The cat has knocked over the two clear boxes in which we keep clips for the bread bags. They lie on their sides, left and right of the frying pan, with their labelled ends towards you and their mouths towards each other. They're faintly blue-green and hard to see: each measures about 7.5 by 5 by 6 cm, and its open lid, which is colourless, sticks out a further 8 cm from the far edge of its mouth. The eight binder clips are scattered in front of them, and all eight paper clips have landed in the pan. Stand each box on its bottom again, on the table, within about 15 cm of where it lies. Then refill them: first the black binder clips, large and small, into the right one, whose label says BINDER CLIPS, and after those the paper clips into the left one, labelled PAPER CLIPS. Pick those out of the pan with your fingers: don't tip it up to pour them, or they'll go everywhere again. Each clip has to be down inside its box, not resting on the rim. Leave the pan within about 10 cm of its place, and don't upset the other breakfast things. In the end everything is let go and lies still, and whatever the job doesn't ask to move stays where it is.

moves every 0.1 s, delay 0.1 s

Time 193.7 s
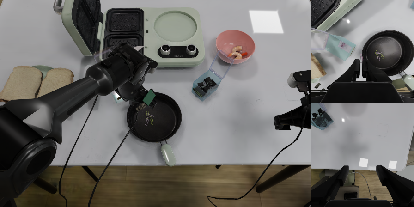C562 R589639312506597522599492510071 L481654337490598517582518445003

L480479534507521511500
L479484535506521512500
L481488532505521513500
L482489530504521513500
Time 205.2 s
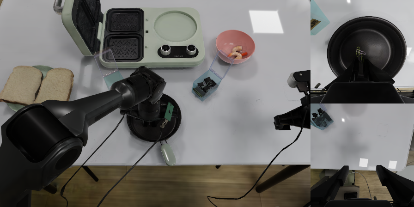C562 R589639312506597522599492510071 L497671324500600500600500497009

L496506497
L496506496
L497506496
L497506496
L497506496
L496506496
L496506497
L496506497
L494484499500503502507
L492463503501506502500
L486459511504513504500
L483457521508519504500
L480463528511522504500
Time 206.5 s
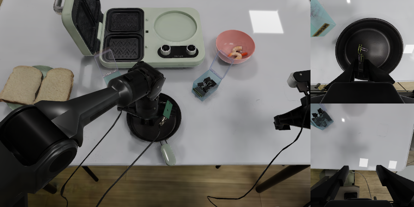C562 R589639312506597522599492510071 L494664325497600501599503486009

L479468530512524505500
L479469530512524506500
L479468530512524506500
L480468532512523507500
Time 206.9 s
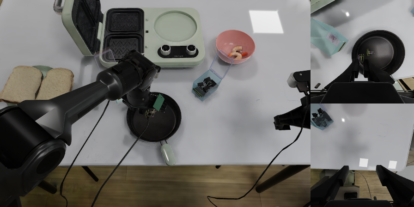C562 R589639312506597522599492510071 L487658332492599511591512461009

L480469533512523508500
L479472533511523509500
L478474533510523510500
L478478534509523512500
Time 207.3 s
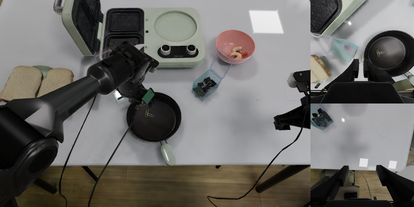C562 R589639312506597522599492510071 L480653339486597520577523441009

L479481536508523513500
L481486534507522514500
L482491531505522515500
L486492526504515510500
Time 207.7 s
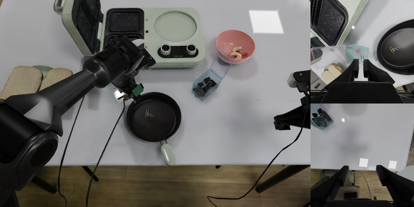C562 R589639312506597522599492510071 L473653347479594526557534425009

L489490523505508505500
L493490519506504501500
L496491517506502500500
L497498515506502500500
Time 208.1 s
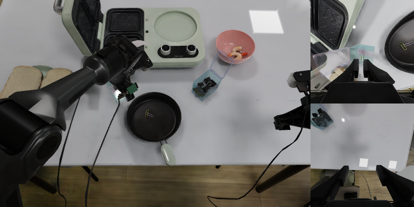C562 R589639312506597522599492510071 L471654350477594527551535421009

L497504514505502501500
L496508514505501501500
L496509513505501501500
L496504512505500500500
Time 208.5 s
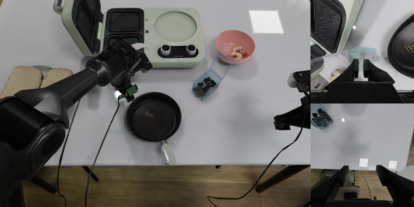C562 R589639312506597522599492510071 L471660351477593527550536421009

L496501512505501500500
L496498512505501500500
L497498512505501500500
L497498511504501500500
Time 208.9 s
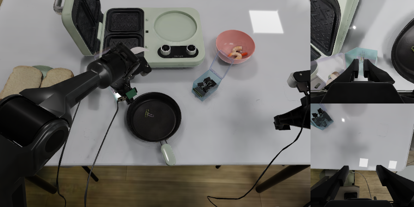C562 R589639312506597522599492510071 L470663352477593528550536421009

L497498510504500500500
L498497507504501500500
L499495504504501501500
L499494504503501501500
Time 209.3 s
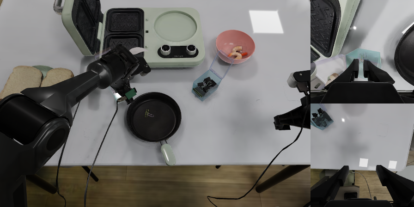C562 R589639312506597522599492510071 L470664353477593529550537422009

L498494504
L498493504
L498494504
L498494504
L498494504
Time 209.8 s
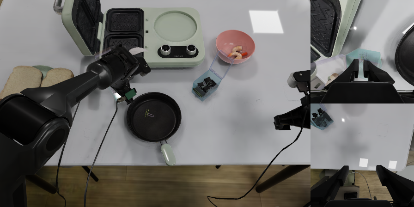C562 R589639312506597522599492510071 L469664353477593530550537422009

L499494503
L499495503
L500495502
L500496502
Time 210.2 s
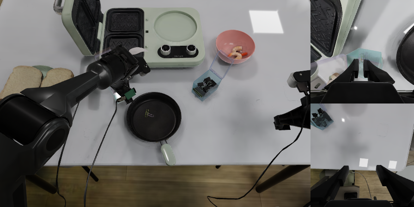C562 R589639312506597522599492510071 L469664353476592530549538422009

L501496501
L501496501
L501497501
L501498501
L500498501
hold
L500499501501500500514
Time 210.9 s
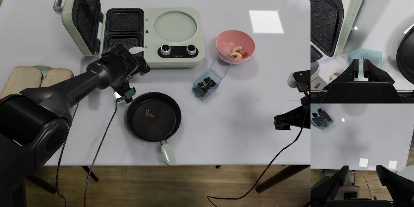C562 R589639312506597522599492510071 L469663354477592531549539422009

L501500501501500500505
hold
hold
hold
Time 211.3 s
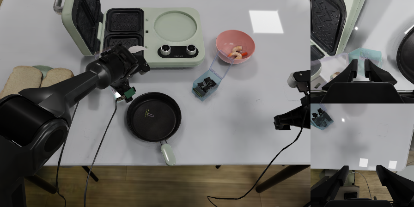C562 R589639312506597522599492510071 L469662354476592532550539423014

hold
hold
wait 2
L503478495499501499500
L505456491499502499500
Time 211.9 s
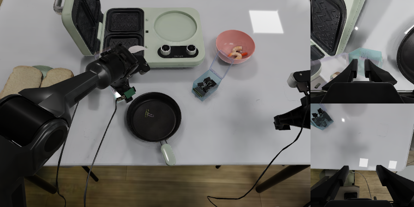C562 R589639312506597522599492510071 L469662354476592532549540423014

L514456485496509498500
L522467480493515497500
L528486476490521497509
L531497474489523497509
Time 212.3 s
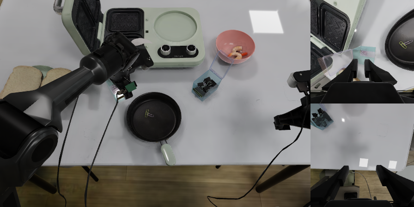C562 R589639312506597522599492510071 L474651349482594529539534414019

L533501473488523497500
L533502472488523497500
L532504473488522496500
L532506474488522496500
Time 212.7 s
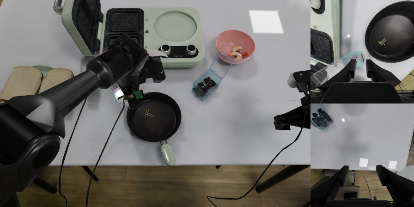C562 R589639312506597522599492510071 L484652342490597522515523404023

L530509476488521496500
L527511477489519496500
L523512480490515497500
L516508485492509497500
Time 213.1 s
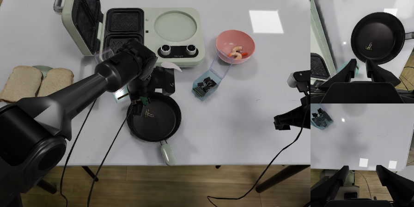C562 R589639312506597522599492510071 L491655336496599514495514401023

L513507487493507497500
L512506488493507497500
L513506488493507497500
L513507488493506497500
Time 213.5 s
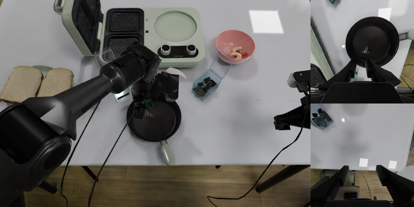C562 R589639312506597522599492510071 L494657334498599510487510401023

L513506488493505497500
L512506488494505497500
L512505488494505497500
L511504489494504498500
